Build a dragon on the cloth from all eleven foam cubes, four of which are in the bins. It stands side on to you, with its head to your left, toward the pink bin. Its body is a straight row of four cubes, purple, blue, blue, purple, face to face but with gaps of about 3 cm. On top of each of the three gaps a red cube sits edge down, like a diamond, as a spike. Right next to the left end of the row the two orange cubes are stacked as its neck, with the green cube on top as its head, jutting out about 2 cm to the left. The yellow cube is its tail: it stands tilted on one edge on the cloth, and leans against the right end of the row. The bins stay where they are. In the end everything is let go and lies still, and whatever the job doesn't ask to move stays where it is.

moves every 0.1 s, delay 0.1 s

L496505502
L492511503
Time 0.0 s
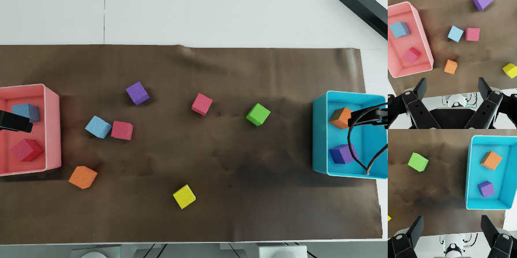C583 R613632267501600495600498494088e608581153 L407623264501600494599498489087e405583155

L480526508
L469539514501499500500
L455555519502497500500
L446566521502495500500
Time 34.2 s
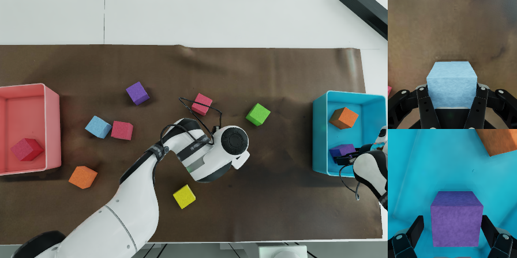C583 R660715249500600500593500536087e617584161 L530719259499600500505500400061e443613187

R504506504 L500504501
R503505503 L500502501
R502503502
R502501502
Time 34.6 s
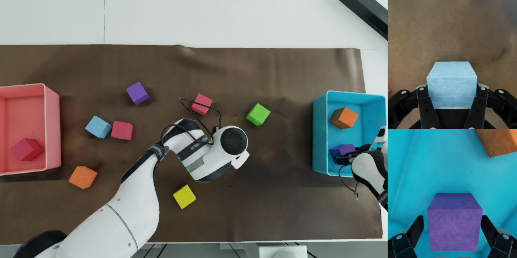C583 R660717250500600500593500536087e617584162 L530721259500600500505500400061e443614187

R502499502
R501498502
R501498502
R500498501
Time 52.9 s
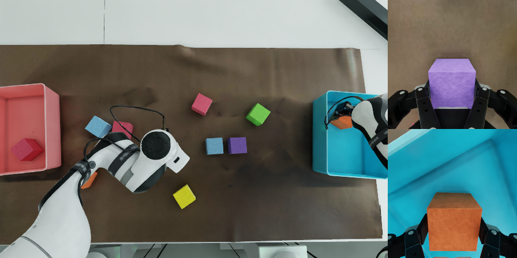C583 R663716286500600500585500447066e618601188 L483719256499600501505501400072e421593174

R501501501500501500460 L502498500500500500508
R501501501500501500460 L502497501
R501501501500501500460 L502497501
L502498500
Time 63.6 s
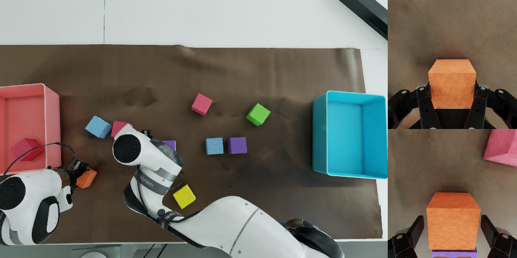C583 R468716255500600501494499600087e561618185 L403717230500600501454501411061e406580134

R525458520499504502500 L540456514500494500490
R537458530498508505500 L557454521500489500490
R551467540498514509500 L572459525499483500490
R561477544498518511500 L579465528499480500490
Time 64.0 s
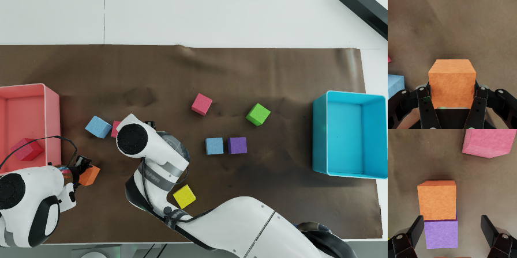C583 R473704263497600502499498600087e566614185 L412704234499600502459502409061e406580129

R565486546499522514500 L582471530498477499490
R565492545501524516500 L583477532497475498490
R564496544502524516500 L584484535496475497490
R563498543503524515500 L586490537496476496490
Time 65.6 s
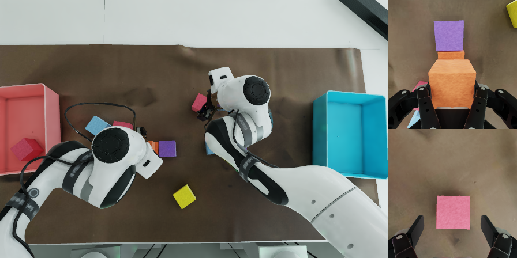C583 R518704300471594515546500589087e590605190 L465695254500600500504500400061e415584155

R499505501 L507509504
R500504501 L505507504
R500503501 L502505503
L500502503
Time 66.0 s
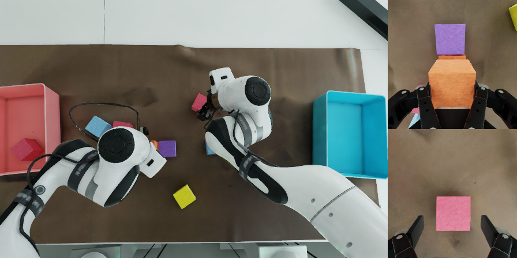C583 R518705300470594515546500589087e590605191 L467697255500600500504500400061e415584157

L498499502
L498498500
L499498499
L499498498
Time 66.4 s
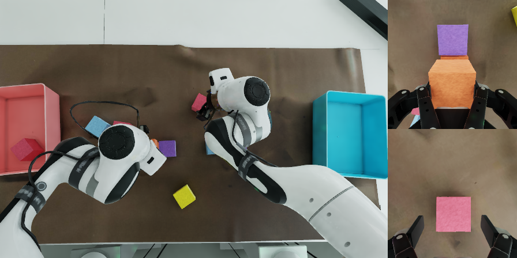C583 R518705300470594516546500589087e589606191 L467697256500600500505500400061e415585158

L499498498
L499498498
L498499498
L498499498
L498499498
R500503500 L498500498
R500506500 L498502498
R500516501 L498507497
R500526501 L498513497
R499533501 L498516497
R499535500 L499518499
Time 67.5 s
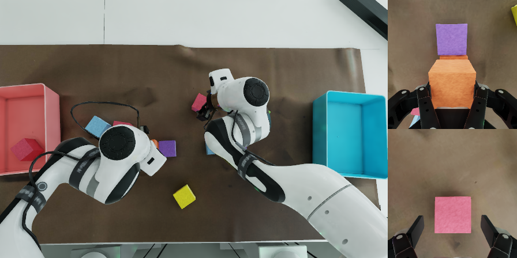C583 R518708301470594516547500588087e589607192 L467698255499600500504500400061e415585158

R499529500 L500516500
R500521500 L501514501
R500512499 L502511502
R500506499 L502509503
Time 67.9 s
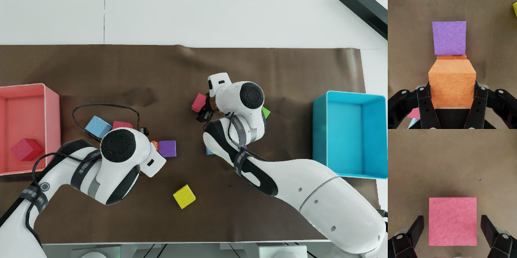C583 R518716301469594515547501588087e588610194 L466701254499600500504500400061e415585158

R500503499 L502508503
R500502499 L502508503
R500502499 L502508503
R501502499 L502507502
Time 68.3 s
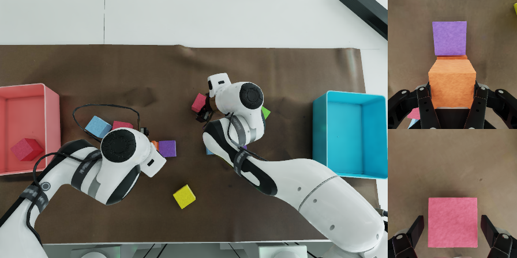C583 R517717301469594515547501588087e588610194 L466701254499600500504500400061e415585159

R501502499 L501506501
R501502499 L500503501
R501502500
hold
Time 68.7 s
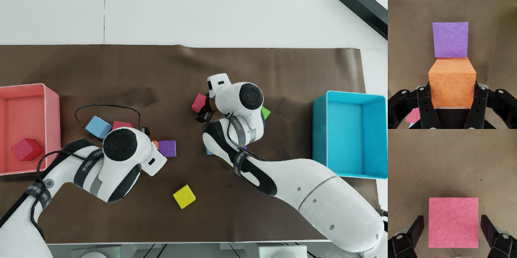C583 R517717301469594515547501588087e588610194 L467704255500600500504500400061e415586160

L500498500
L500498500
L500498500
L500498500
L500498500
L500498500
L500498500
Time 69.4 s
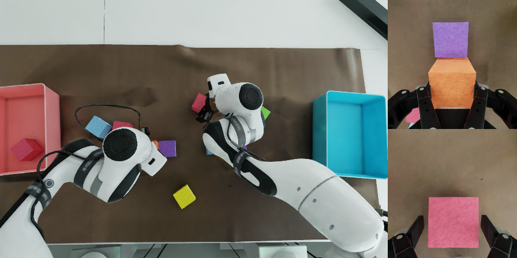C583 R518717301470594516546500589087e588610194 L467704255500600500504500400061e415586160

L500498500
R500500500500500500460 L499498500501500501526
R500500500500500500460 L499498500500500501526
R500499500500500500460 L500499499500500500526
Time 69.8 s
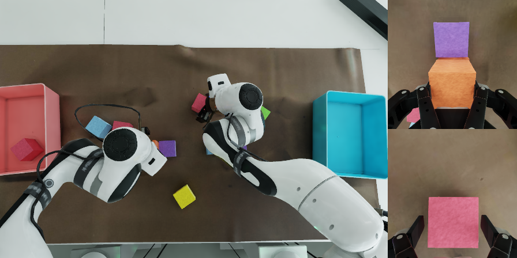C583 R518717301470594516546500589079e588610194 L467703255499600500504500400063e415586160

R500499500500500500460 L500499499500500500522
R500499500500500500460 L500499498500500500508
R500499500500500500460 L500499498
R500499500500500500460 L500499498
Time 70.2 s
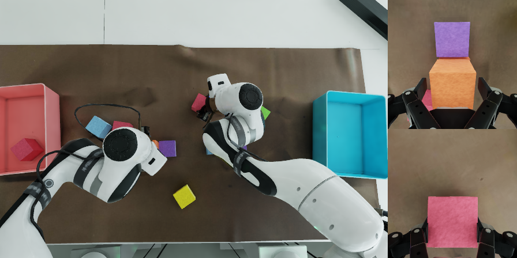C583 R518717301470594516546500589061e588610194 L467703255499600500504500400087e415586160

L500500498
R500493500 L499493498
R500487499 L499487498
R505471491499498497490 L493472501
R510456482497496494490 L487459503499502500500
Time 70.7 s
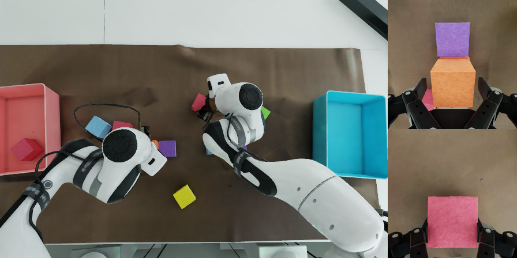C583 R518716301470594516546500589061e588610194 L467701256499600501504501400087e415585159

R519445463493490485490 L468458511499507500500
R528440448489484477490 L452462518498513499500
R533443439488479469490 L434477525498522498500
R534448437488477465490 L424491530497529497500
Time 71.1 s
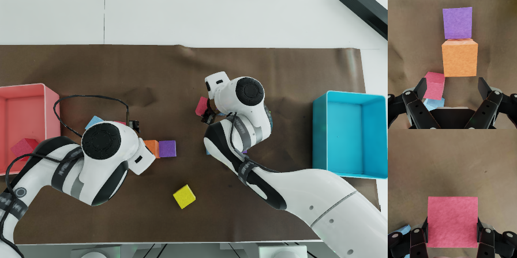C583 R523704292483598508535499594061e589603188 L456689260496600503498503400087e413583154

R534456438491475464490 L422506532496533496500
R534463440492474463490 L423515533496535496500
R534473443495477468490 L433526533496532496500
R534481444496481472490 L442536534497529496500
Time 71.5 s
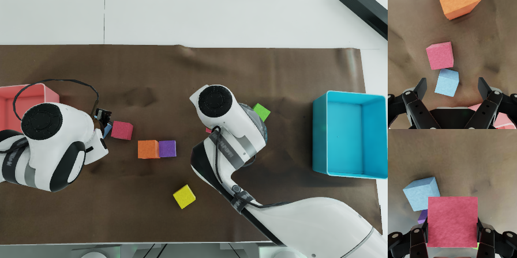C583 R532691274520598500511498599061e586596179 L429688268495600502467501406087e409583155

R531497452497486480490 L461545530498522495500
R530509459497490486490 L475551526498516495500
R525513471498494492490 L490544519499510496500
R519514481498496495490 L499535515499507496500
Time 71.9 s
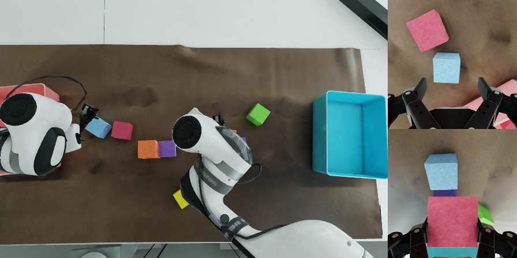C583 R537691263540592502497499600061e584593173 L414699274497600501449499414087e406586163

R513507489499497498490 L503521511500505497500
R508502493 L503511509500504497500
R506497495 L502505508501503497500
R506495495 L502504508501503497500
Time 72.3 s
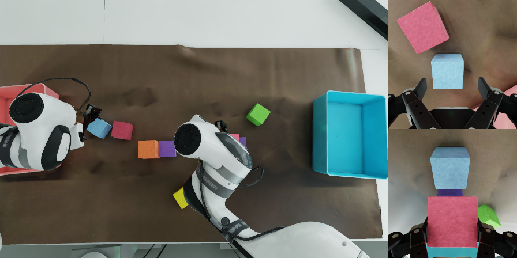C583 R540695260542591502495500600061e584592172 L414705275497600500446499416087e406588167

R505495495 L502504507500503497500
R505495495 L502504506500502497500
R505496495 L502504506500502497500
R504497496 L503505505
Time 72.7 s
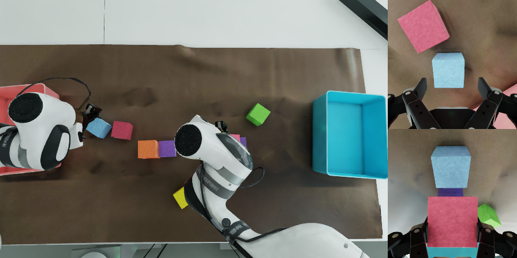C583 R541694260542591502494500600061e585592172 L414705276498600501445499417087e406588167

R502498497 L504504504
L504503502
L503501501
R498502500
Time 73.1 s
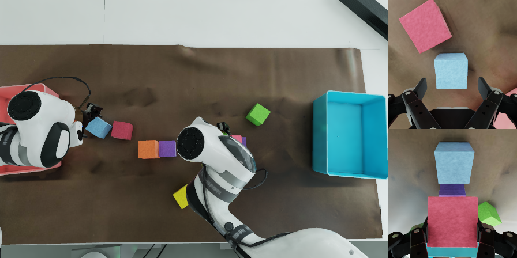C583 R542693259543590503493500600061e586591170 L414706277500600501444500417087e405588169

R498502501
R498501501 L500498499
R498501501 L499499498
R498501501 L499499498
R498501501 L499499498
R498501501 L500499498
R498501501 L500499498
R498501501 L500499498
R498501501 L500499498
R498504501 L500503498
R498506501 L500506498
R498513501 L500516498
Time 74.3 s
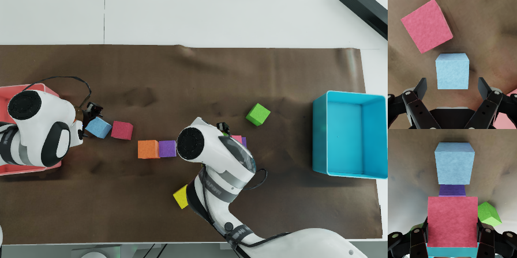C583 R542693259543590503493500600061e585591170 L415706278500600501444501417087e405589169

R498519501 L500526498
R499521500 L500533499
R499522500 L500535500
R500517499 L499530502
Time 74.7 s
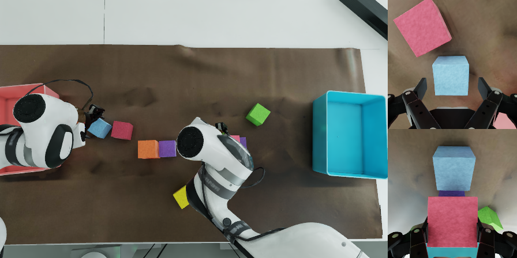C583 R541698259542591502492501600061e585592172 L415711277501600501444501417087e405589171

R501512499 L499522503
R502507499 L498514503
R502503499502502499490 L497508502
R501502498502502499490 L497505502
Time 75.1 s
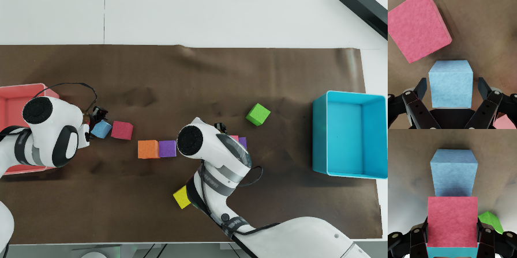C583 R541701259542591501492502600061e584593173 L415717276502600500444501417087e405591174

R501502498502502499490 L497504502
R501502498502502499490 L497504502
R501502498502502499490 L497504502
R502502498 L497504502
R502502499 L497504501
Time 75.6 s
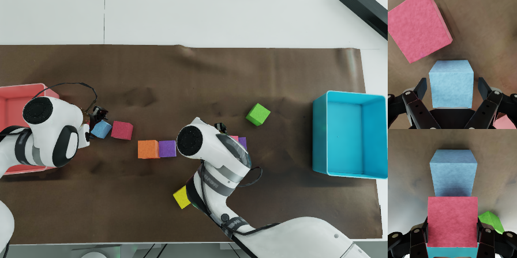C583 R541701259542591501494502600061e584593173 L415717277502600500444501417087e405591174

R501502499 L497503501
L497502501
L498500501
hold
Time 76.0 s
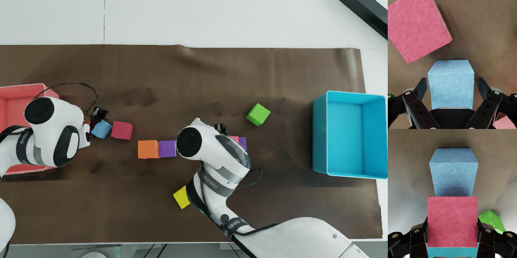C583 R541702259543590502494501600061e584593173 L415719277501600501444501417087e405592175

hold
hold
hold
R500500500500500500526 L501499500500499500460
